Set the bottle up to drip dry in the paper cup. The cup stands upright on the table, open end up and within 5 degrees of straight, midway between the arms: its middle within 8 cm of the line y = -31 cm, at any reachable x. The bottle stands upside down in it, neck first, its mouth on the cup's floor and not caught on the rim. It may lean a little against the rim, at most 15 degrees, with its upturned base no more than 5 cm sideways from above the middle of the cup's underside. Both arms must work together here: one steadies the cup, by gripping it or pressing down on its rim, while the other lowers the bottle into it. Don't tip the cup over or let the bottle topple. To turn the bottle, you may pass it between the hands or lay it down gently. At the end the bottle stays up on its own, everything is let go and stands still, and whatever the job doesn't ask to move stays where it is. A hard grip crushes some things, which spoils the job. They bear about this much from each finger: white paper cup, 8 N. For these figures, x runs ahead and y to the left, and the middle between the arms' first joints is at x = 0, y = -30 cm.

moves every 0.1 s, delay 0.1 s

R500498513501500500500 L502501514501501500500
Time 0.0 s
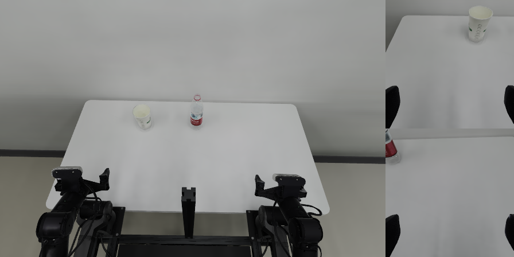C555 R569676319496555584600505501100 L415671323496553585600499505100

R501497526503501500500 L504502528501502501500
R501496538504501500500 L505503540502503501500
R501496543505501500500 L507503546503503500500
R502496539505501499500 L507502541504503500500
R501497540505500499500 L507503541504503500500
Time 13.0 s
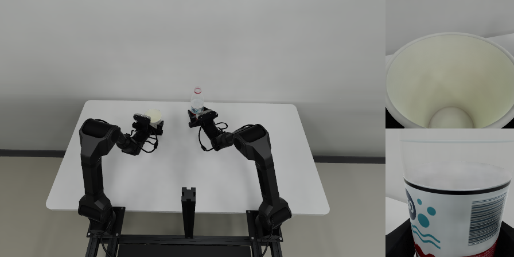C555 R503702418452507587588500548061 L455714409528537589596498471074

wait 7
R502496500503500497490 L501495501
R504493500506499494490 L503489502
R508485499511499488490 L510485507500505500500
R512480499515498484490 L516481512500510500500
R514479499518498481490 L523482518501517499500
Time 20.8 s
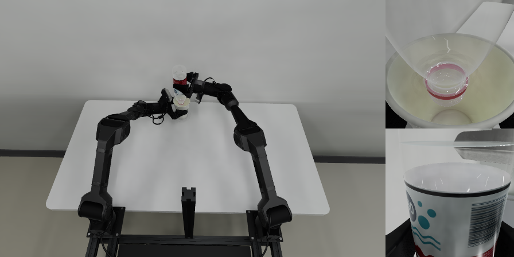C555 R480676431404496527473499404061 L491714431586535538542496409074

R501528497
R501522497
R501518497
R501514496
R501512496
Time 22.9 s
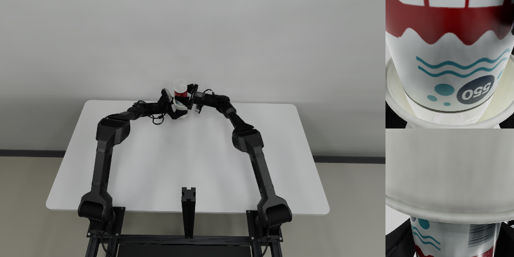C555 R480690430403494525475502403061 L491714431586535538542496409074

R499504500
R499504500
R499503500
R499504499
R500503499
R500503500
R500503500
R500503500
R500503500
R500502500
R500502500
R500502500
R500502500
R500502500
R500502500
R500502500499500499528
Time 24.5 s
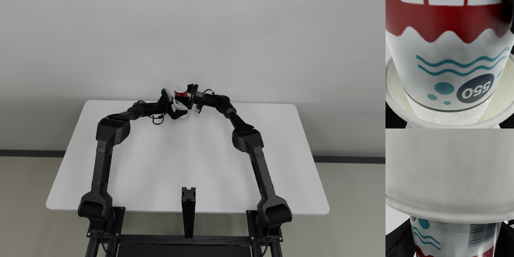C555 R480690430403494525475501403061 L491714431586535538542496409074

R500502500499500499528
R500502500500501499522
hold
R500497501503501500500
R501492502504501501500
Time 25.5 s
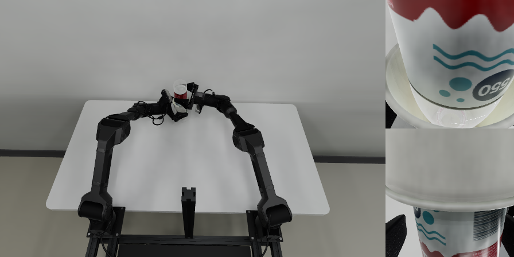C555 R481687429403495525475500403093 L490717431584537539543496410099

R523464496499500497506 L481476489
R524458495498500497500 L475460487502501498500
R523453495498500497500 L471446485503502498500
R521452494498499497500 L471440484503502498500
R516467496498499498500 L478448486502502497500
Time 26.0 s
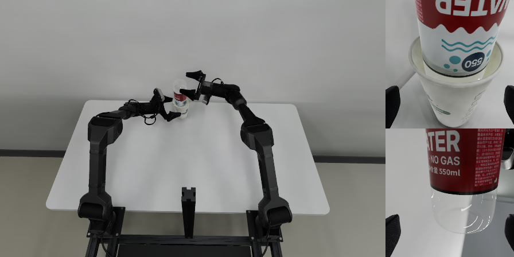C555 R490668428403497526474502403099 L478707427584538539544497410099

R510482497498499498500 L487459488501502497500
R506493499 L493469491501502497500
R504498499 L497475492500502498500
R503498499 L498477493
R504497500 L499478493
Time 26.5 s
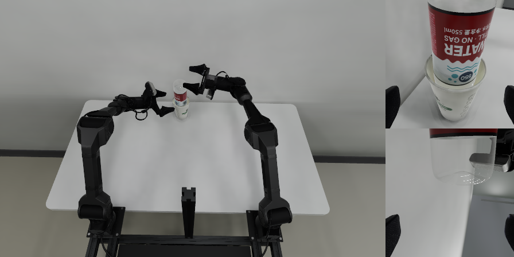C555 R492662427403499525475501403099 L474697425584538539543497410099

R504496500 L498479494501501497500
R504496500 L498479494501501497500
R504496500 L498479494501501497500
R503497500 L499481495501502498500
R503499500 L501483496501502498500
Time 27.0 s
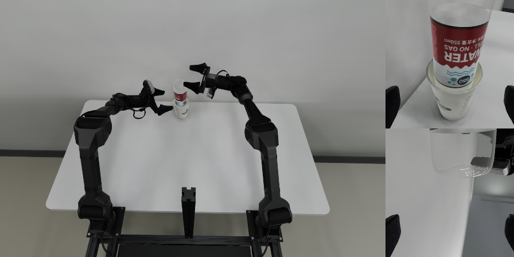C555 R493661427403499525475501403099 L472694424584538539544496410099

R503500500 L502486496501502498500
R503500500 L502485497502501497500
R503501500 L502485497502501497500
R502501500 L502485497502501498500
L502487498
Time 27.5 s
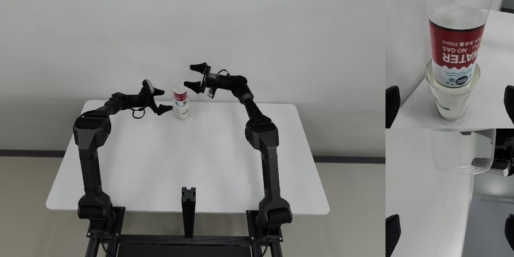C555 R493660427403499525475501403099 L472692423584537538543496410099

L501492499
L501497500
hold
hold
hold
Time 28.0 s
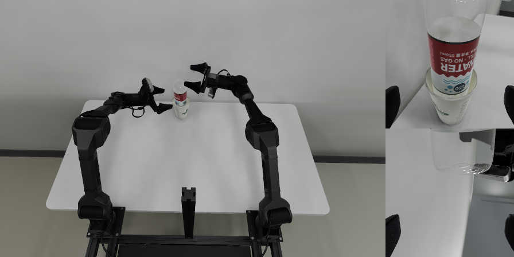C555 R493661427403499525475501403099 L473690423585536539542497410099

hold
hold
hold
hold
hold
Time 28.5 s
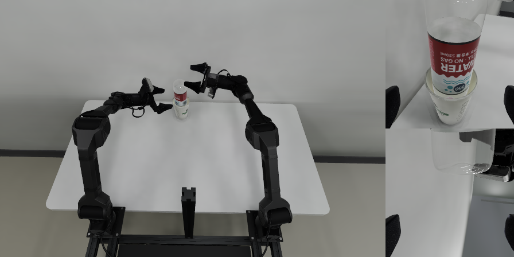C555 R493660427403499525475501403099 L473690423585536539543497410099

hold
hold
hold
hold
hold
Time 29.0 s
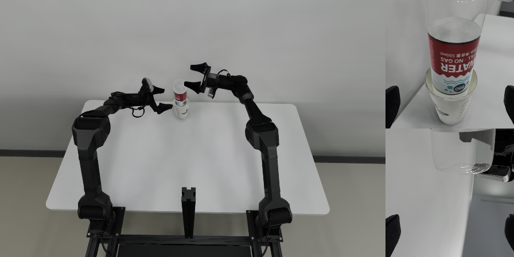C555 R493660427403499525475501403099 L473690423585536539543497410099

hold
hold
hold
hold
hold
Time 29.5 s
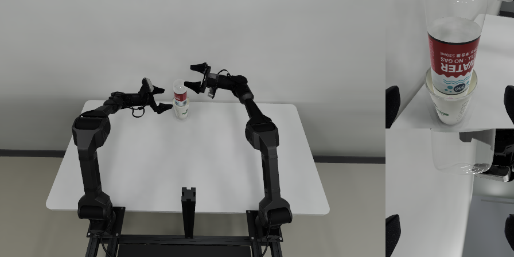C555 R493660427403499525475501403099 L473690423585536539543497410099

done
